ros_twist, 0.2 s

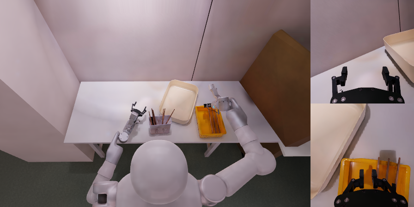R 580 -385 134, 52 7 -85, 11 -99 -1, 16. L 588 97 137, 90 -43 8, -39 -88 -26, 69. Camera -81 16 1206, 54 -2 -84, -4 -100 0

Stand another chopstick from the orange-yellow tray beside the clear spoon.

right_twist: {linear: {x: -0.023, y: -0.104, z: -0.031}, angular: {x: -0.07, y: 0.33, z: -0.17}}
right_gripper: {position: 0.015}
left_twist: {linear: {x: 0.000, y: 0.000, z: 0.000}, angular: {x: 0.00, y: 0.00, z: 0.00}}
left_gripper: {position: 0.069}
